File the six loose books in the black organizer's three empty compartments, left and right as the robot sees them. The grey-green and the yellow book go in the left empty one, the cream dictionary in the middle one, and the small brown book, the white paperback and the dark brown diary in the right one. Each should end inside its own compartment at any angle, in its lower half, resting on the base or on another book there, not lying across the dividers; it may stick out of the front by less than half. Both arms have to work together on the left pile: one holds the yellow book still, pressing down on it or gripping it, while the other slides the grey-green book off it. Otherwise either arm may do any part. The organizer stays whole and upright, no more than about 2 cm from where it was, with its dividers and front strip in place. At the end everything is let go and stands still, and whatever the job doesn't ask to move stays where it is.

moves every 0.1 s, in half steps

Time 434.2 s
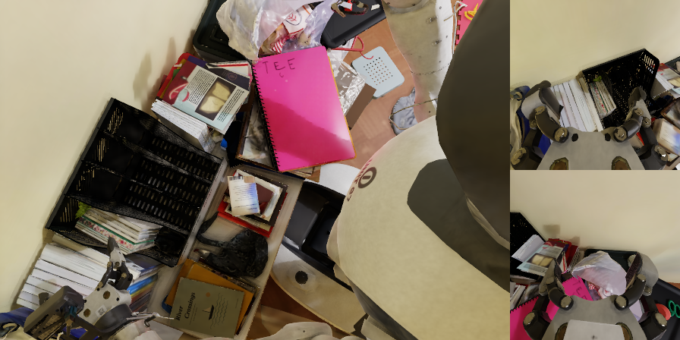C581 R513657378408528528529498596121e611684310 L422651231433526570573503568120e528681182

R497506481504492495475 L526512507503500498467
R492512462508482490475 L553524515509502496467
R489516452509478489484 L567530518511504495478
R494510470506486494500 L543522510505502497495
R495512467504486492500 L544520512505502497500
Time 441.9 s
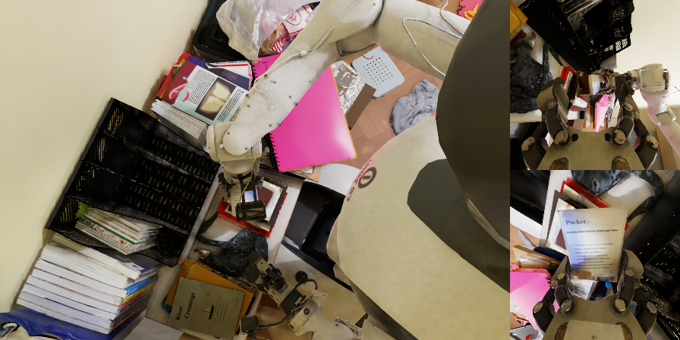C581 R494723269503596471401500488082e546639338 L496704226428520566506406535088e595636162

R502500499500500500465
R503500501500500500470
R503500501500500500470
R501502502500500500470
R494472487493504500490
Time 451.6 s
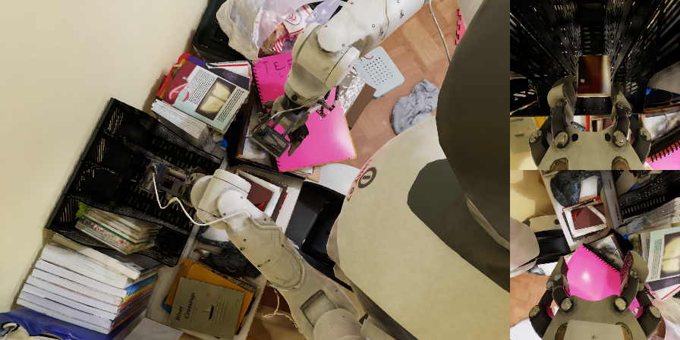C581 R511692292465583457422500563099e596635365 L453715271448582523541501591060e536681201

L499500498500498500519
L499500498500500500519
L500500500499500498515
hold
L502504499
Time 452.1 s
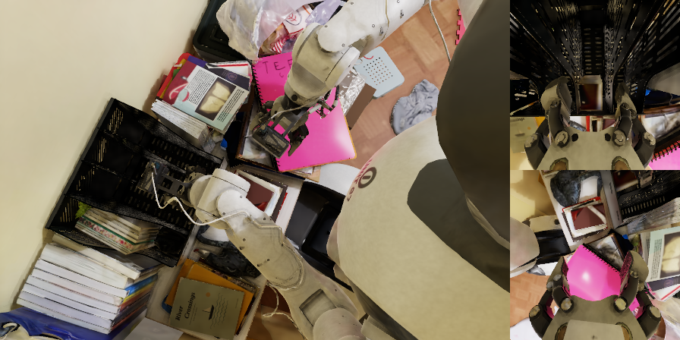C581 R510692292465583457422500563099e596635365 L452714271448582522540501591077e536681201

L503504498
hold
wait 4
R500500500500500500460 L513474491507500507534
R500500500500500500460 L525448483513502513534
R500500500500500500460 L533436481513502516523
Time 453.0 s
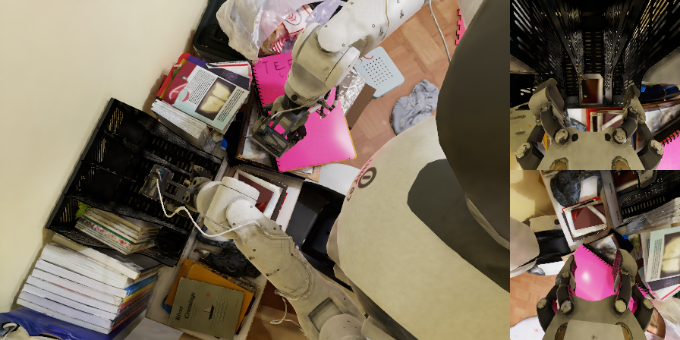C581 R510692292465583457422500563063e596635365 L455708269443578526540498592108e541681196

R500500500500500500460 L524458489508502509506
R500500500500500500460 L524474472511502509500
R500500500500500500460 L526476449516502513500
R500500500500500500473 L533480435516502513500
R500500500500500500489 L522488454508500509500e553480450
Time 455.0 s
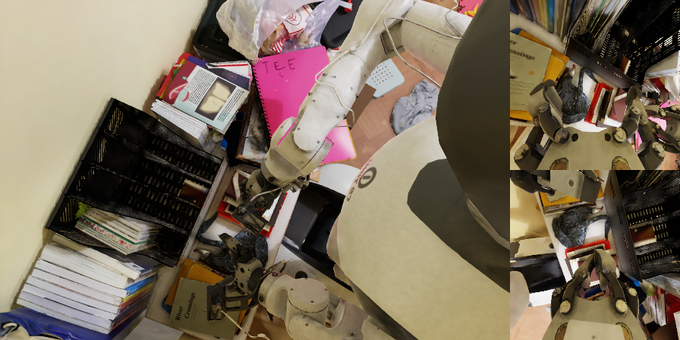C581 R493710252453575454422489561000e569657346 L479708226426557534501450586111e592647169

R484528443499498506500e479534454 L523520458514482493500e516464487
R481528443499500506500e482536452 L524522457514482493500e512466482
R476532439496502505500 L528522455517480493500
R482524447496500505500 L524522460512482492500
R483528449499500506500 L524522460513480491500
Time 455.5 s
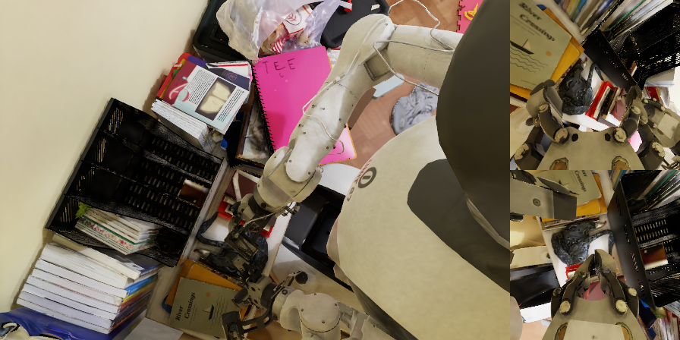C581 R487716240448572453423485562000e563664335 L485713216424558530483438577111e597638168

R474530443500502507500 L526522456519476492500e508472487
R485524452 L523522463513482494500e498478472
R482524455498500504500 L526526466513484494500
R470530448498504508500 L529530461521476491500
R485522460e494520456 L522524468512482492500
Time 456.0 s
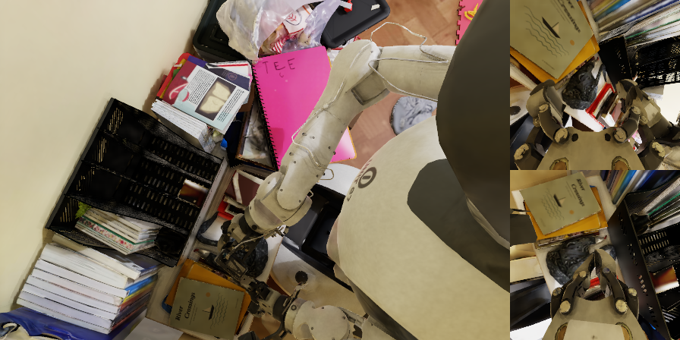C581 R480722229443568454426480564000e558667323 L491719207423559524465429561111e598633168

R488522457499500503500e497520456 L522526468512482492500e497490485
R475528452499502506500 L525532462519474492500e496492483
R471528442498502508500 L537546461519472489500
R476530446498504508500 L535546462519470489500
R477528451499504506500 L532548462521468488500e499504498
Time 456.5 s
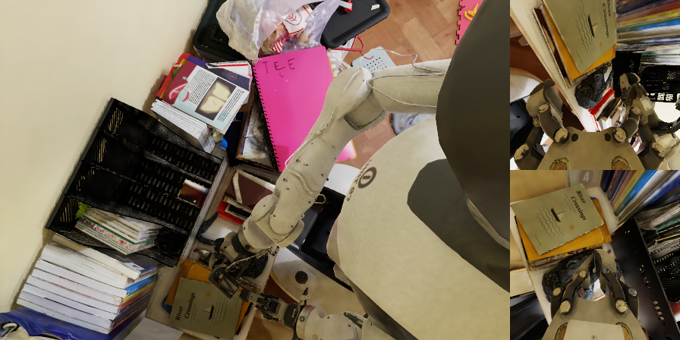C581 R472728218437564456429476567000e556671311 L499728197423562515446424537111e599632169

R491518468e498508461 L518530476513482494500e488504474
R489516469499500503500 L519530485511484495500
R484520465499502506500 L523540477519474492500
R481518457499502506500 L529554468521468488500e494516499
R489518466 L503556469512478492500e479534483
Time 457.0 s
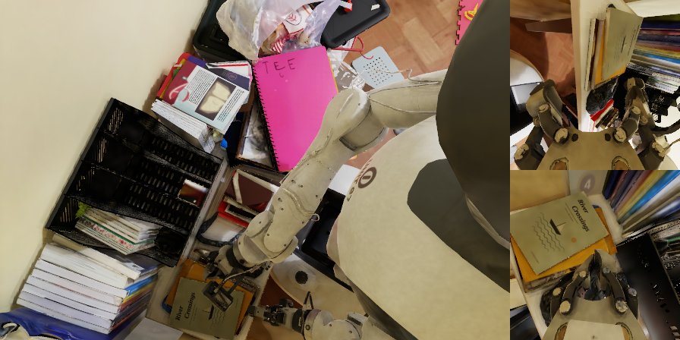C581 R468732210434561457432474568000e555672300 L504739190426566508435425513111e597635167

R492514474499500503500 L480560477507490496500
R493512478 L468556481506492498500
R499508484499500503500 L479534487504494499500
R501502487 L472518497
R502504489 L464512500e478526486
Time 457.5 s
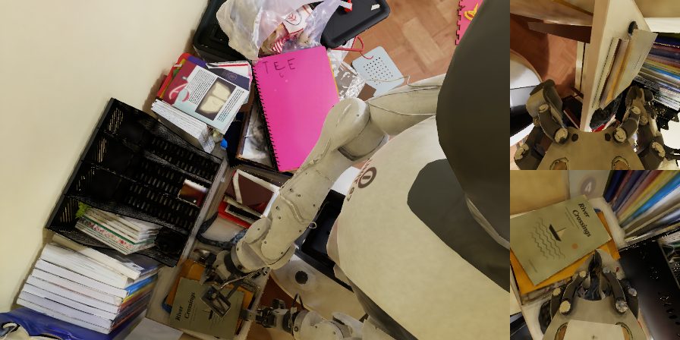C581 R466734208432560457433473569000e554671295 L499749187427568506433426507111e592644166

R501502490 L461508502e476526485
R502502489 L469508504
R503502491 L476506504
R503502491 L478504500
R503502491 L482504498
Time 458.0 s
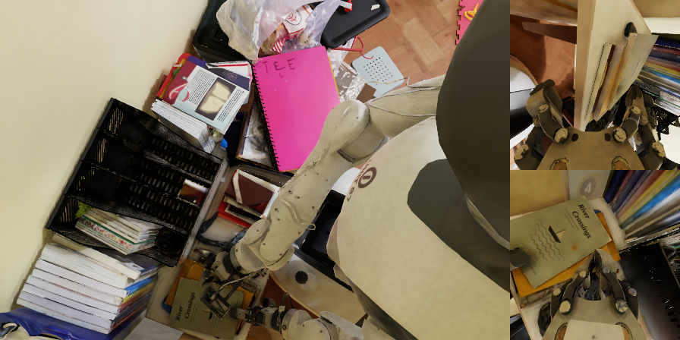C581 R465734207432560458433473569000e554671294 L492750187426567507433426507111e589649164

R503502491 L483504499
R503502491 L483504499
R503502491 L483504499
R503500491 L487502499
R506500491 L494502499
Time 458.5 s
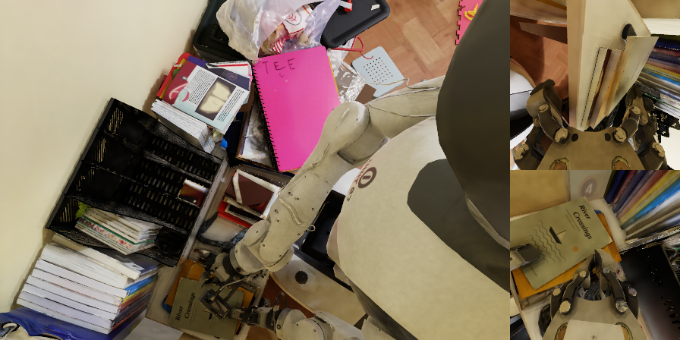C581 R465734206432560457433473569000e554671293 L489751187426567507433426507111e587651164

R504500495e508506494
hold
L497498499
L497498499
hold
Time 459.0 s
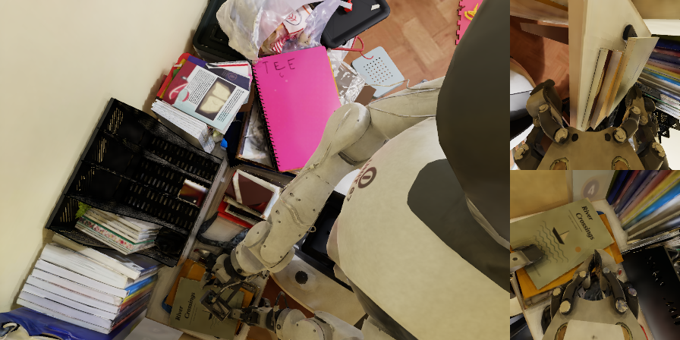C581 R466734205433560457432473568000e555672293 L489751187426567506433426507111e587651164

hold
hold
hold
hold
hold
R500512500 L494506502
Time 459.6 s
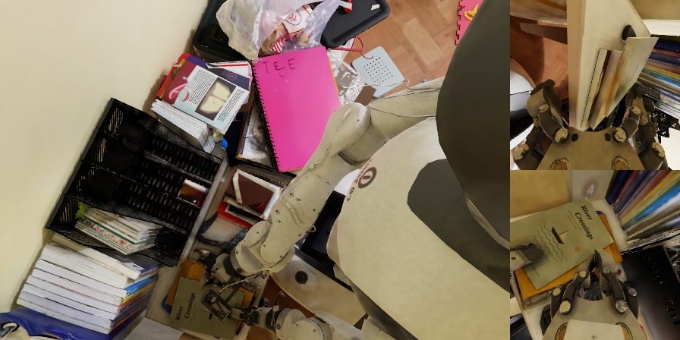C581 R465735206432560457432473568000e555672292 L489751187426567506433426507111e587651164

R500520500 L489512505
R502516499 L491512504
R501510494 L497510499
R501512494 L503508498
R503514493 L505506497
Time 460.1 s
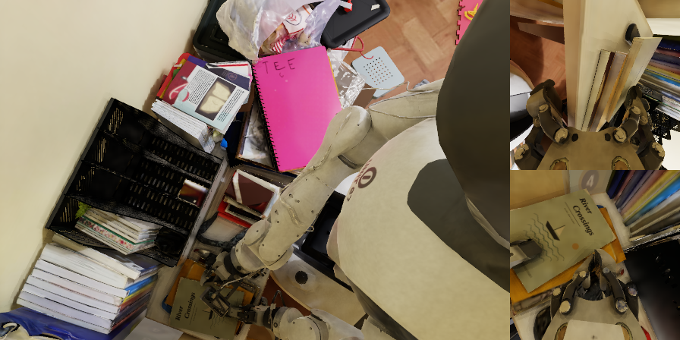C581 R465739207432560457433473569000e555672291 L488753188426567506433426506111e585653164

R503508493 L504504499
R503506493 L506506498
R503510498 L508508497
R503510498 L508508497
R504510499 L506508498
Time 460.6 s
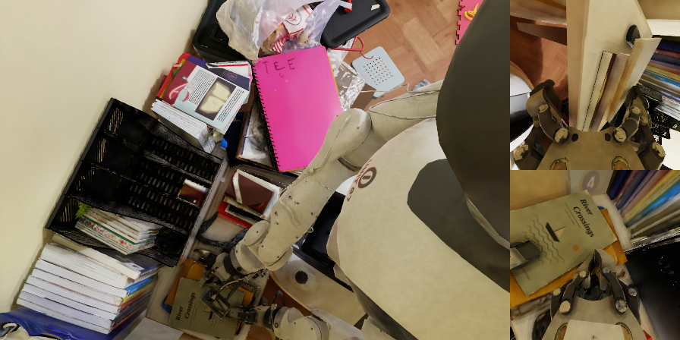C581 R465739206432559457433473569000e555672289 L488753188425566506434425506112e585653164

R507510500 L507506500
R507510500 L507506500
R507510500 L506506498
R507510500 L506506498
R507510500 L506506498
R507510500 L506506498
R507510500 L513510498
R507510500 L521514496
R507510500 L532514493
R507510500 L541512489
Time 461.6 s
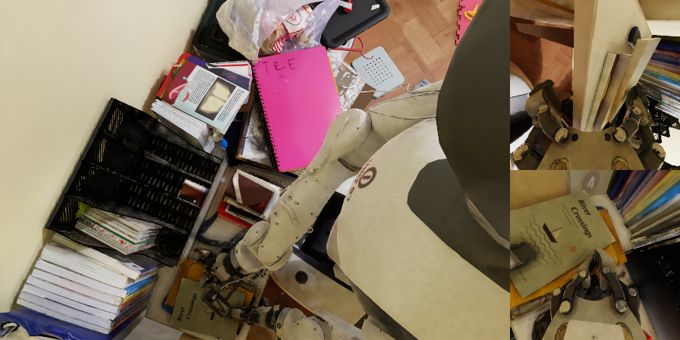C581 R465739206432559457433473569000e555672289 L489754187425565507435424506113e586652164

R507510500 L547512491
R507510500 L547512491
R507510500 L547512491
R507510500 L548512489
R507510500 L549510491
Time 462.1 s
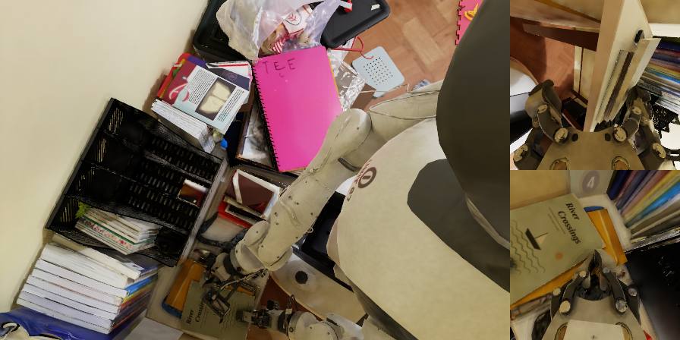C581 R465739206432559457433473569000e555672289 L497754185425565506435424506114e589649164

R507510500 L548508492
R507510500 L531492496499500498500
R507510500 L514476503499502503500
R507510500 L485480517501500502500
R507510500 L467490527502500499500
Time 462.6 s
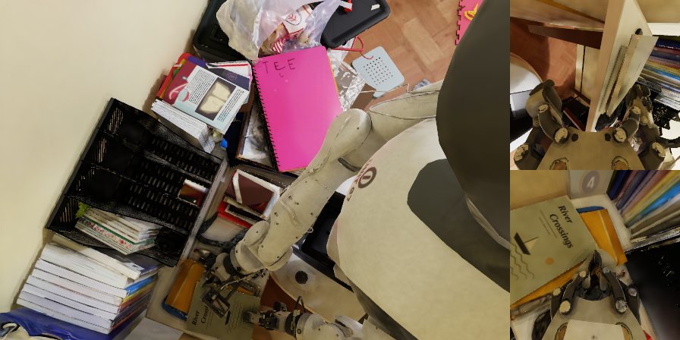C581 R465739206432559457433473569000e555672289 L500752185425566506434425507112e591645164

R507510500 L464496529502500499500
R507510500 L468496524
R507510500 L474496519500500500500
R507510500 L483496514
R507510500 L488502511
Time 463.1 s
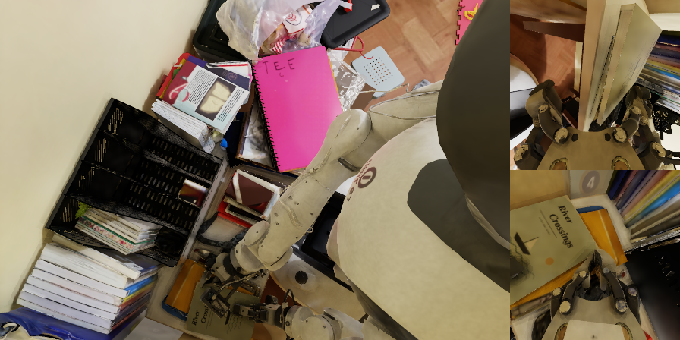C581 R465739206432559457433473569000e555672289 L494752189426567506433426507112e589649165

R507510500 L490508507
R507510500 L492508506
R507510500 L498508504
R507510500 L503508501
R507510500 L506510498
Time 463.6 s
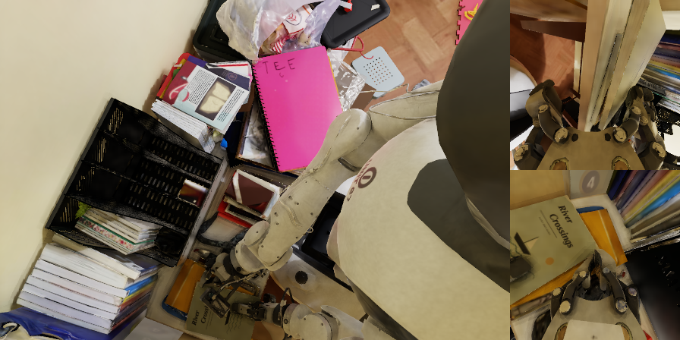C581 R465739206432559457433473569000e555672289 L493753190425566506434425507112e588651166

R507510500 L506508498
R507510500 L506508498
R507510500 L506508498
R507510500 L506506498
R507510500 L506506498
R507510500 L506506498
R507510500 L506506498
R507510500 L506506498
R507510500 L514510496
R507510500 L519512492
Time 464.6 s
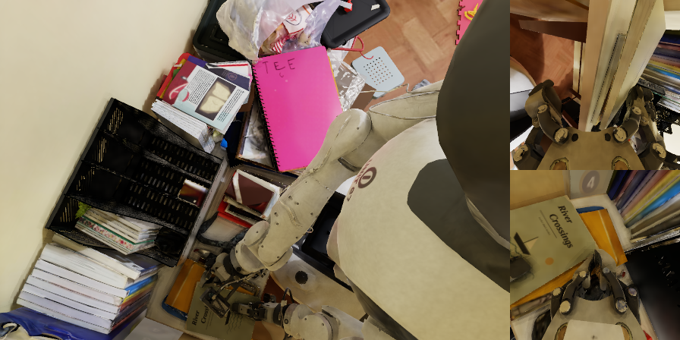C581 R465739206432559457433473569000e555672289 L494754190425565507435424506113e588651166

R507510500 L530512487
R507510500 L539512483
R507510500 L544510483498500494500
R507510500 L545510484498500494500
R507510500 L535490488500500500500
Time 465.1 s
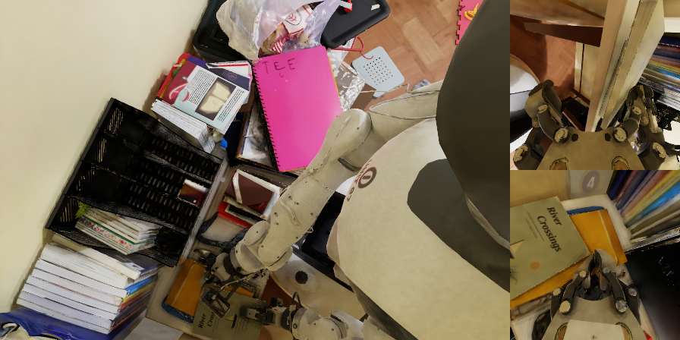C581 R465739206432559457433473569000e555672289 L500754186425566506435424507113e590648165

R507510500 L526470492500500507500
R507510500 L505456497502500521500
R507510500 L494454499504500528500
R507510500 L496460498504500528500
R508510502 L497462495503500529500
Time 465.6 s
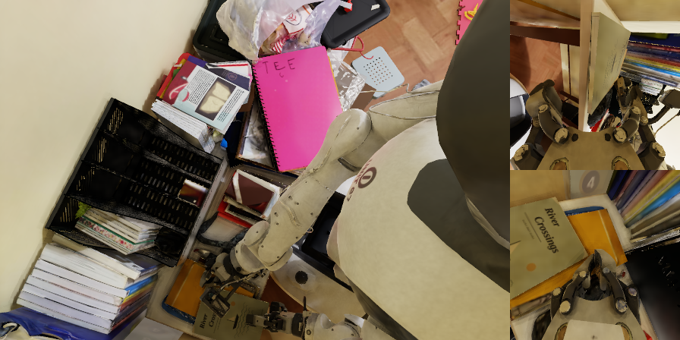C581 R465739206432559457433473569000e555672289 L500743185413548508452412505112e592644166

R508510502 L498478497501500516500
R507510500 L500496500e496500491
R506510501 L497496502e496500491
R506510501 L498496504
R507510503 L499498503
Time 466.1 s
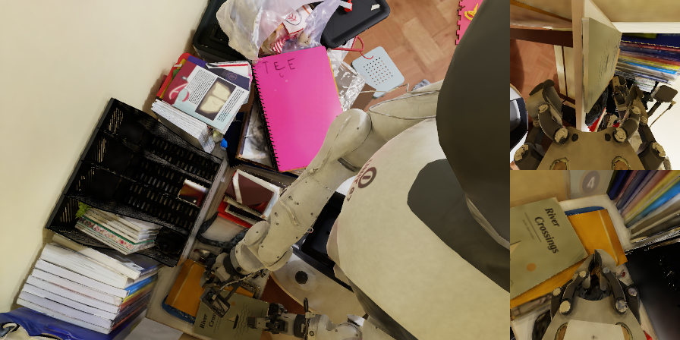C581 R465739206432559457433473569000e555672289 L500742185411545508456410505112e592644165

R507510503
R507510503
R507510503
R507510503
R507510503
R507510503 L500498500500500500460
R507510503 L500498500500500500460
R507510503 L500500500500500500460
R507510503 L500500500500500500460
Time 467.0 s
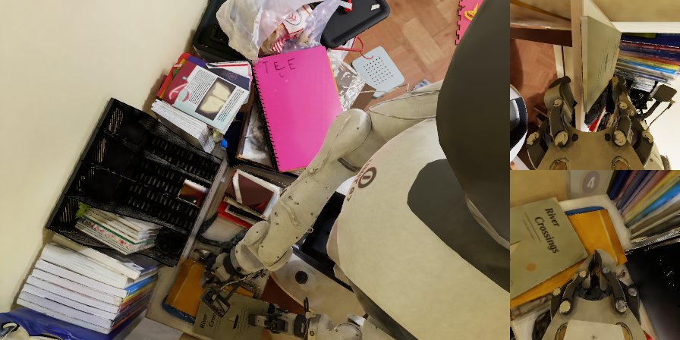C581 R465739206432559457433473569000e555672289 L500741185411544508456410505062e592644165

R507510503 L500500500500500500460
R507510503 L500500500500500500460
R507510503 L500500500500500500460
R507510503 L500500500500500500474
R507510503 L500502500500500500483
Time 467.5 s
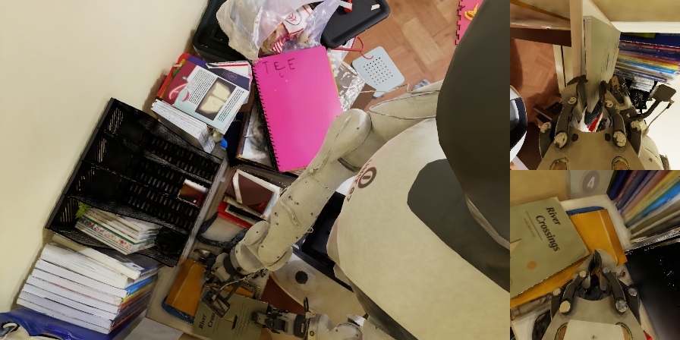C581 R465739206432559457433473569000e555672289 L500741185411544508456410505018e592644165

R507510503 L500502500500500500483
R507510503 L500502500500500500483
R507510503 L529494493501500504490
R507510503 L557486484500500507490
R507510503 L557494484499500503485
R507510503 L553480486498502504486
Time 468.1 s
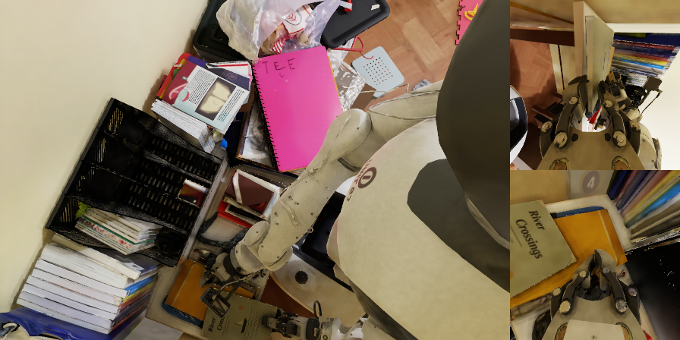C581 R465739206432559457433473569000e555672289 L507738183408539508462408504013e594640165

R507510503 L555458489497504509486
R507510503 L530424502493510514488
R507510503 L496396515491514518490
R507510503 L487426509494508513492
R507510503 L493472497499500506492
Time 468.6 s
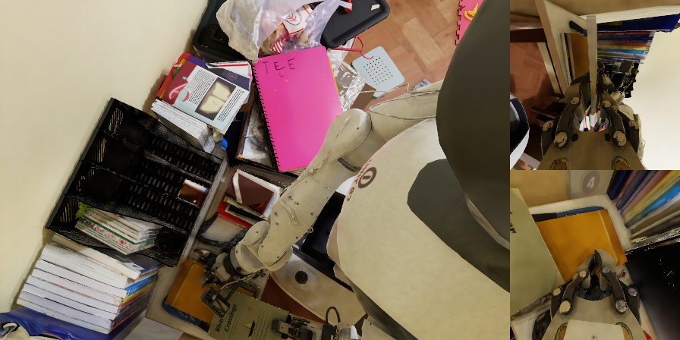C581 R465739206432559457433473569000e555672289 L512722184406530514471405512008e599630166

R507510503 L498494497498498501492
R507510503 L496494498
R507510503 L496494498e496500491
R507510503 L496494498e495500489
R507510503 L499496503
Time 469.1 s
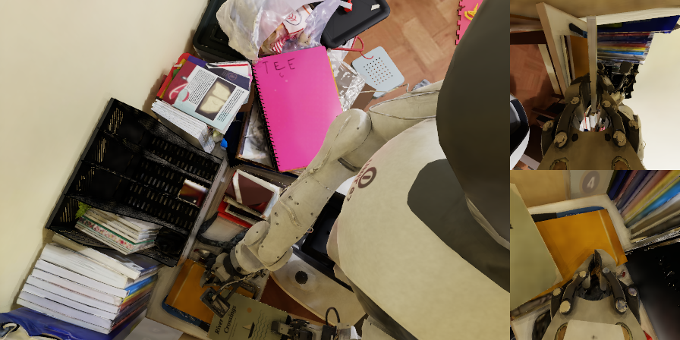C581 R465739206432559457433473569000e556672290 L511722184405530513472405512008e599630165

R507510503
R507510503
R507510503
R524488515
R541468528
R540450531
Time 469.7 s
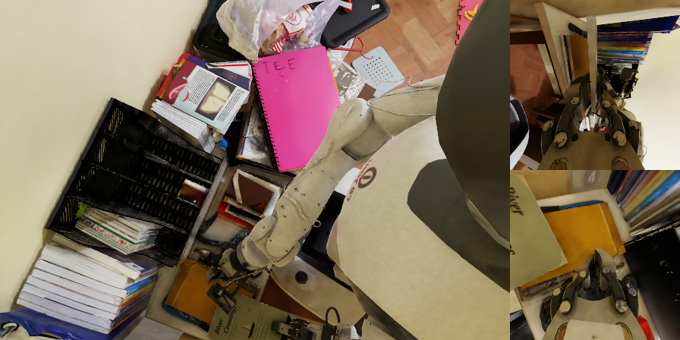C581 R470736210433561457432473569000e558674297 L511722184405530513472405512008e599629165

R536446536500498500500 L492488510492508506492e497498492
R536452543501496497500 L486474519485514510492e499496496
R529460548502496496500 L484472520483512511492
R526464550503496493500 L485472517482512512492
R525464555502494492500e520494559 L484470516482512512492e499494496
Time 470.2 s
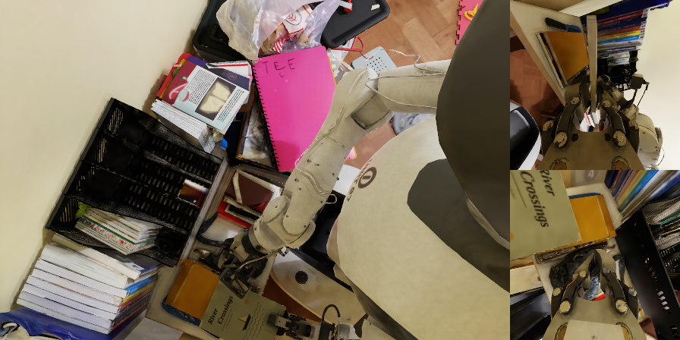C581 R479726221438565456429476566000e561673314 L508716189405523520483405528008e599629166

R520468552502496492500e520496552 L484472513483510511492e495492482
R519470554502496492500 L486472522483514511492
R525468555502494492500 L485468524480516513492
R516474552503496493500 L484472513483510511492
R519472550503496493500 L483472514481510511492e493492478
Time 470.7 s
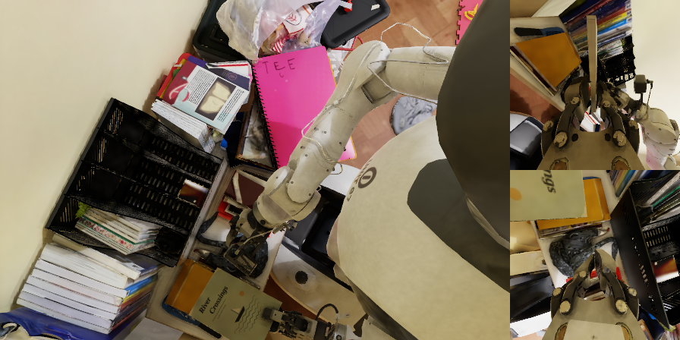C581 R486720234446571455424481562000e566671327 L505708194406517529497410544008e599627165

R522470555503494491500 L481468522477514513492e490492471
R515476548503496493500 L485474524485514510492
R512474547503498493500e519488533 L484476523483512511492
R524474554503496491500e524486537 L477472527477514516492
R513478542 L479476516483508511492e496500491
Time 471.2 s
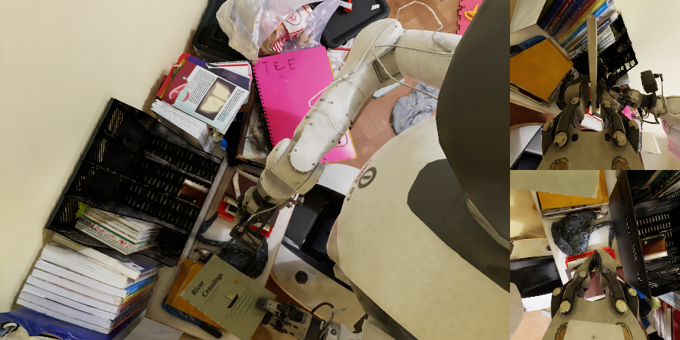C581 R491715247453576455420486559000e570667337 L501702201408513538513420559008e598626162

R512480543501496494500 L479478519482508512492e495502489
R520478552503494491500 L477474534476516514492
R516474567506498491500 L467468541473516518492
R518474560504496492500 L465470541472516519492
R517476558504496492500 L463474542472514519492
